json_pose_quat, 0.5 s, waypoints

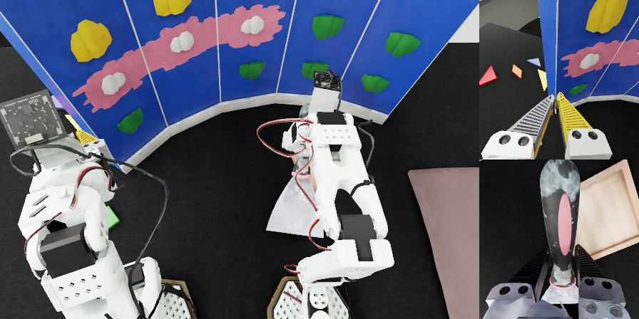R 227 -126 81, 23 1 -97, -15 -99 -4, 20. L 167 161 239, 83 29 -48, 33 -95 0, 0. Camera -12 3 573, 42 -3 -91, -1 -100 2
{"right": {"position": [0.227, -0.126, 0.081], "rotation": [0.013, -0.990, 0.076, -0.114], "gripper": 0.020}, "left": {"position": [0.167, 0.161, 0.239], "rotation": [0.084, -0.849, -0.143, -0.502], "gripper": 0.000}}

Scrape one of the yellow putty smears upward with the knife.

{"right": {"position": [0.226, -0.106, 0.093], "rotation": [0.000, -0.984, -0.098, -0.145], "gripper": 0.000}, "left": {"position": [0.167, 0.153, 0.244], "rotation": [0.076, -0.855, -0.131, -0.496]}}
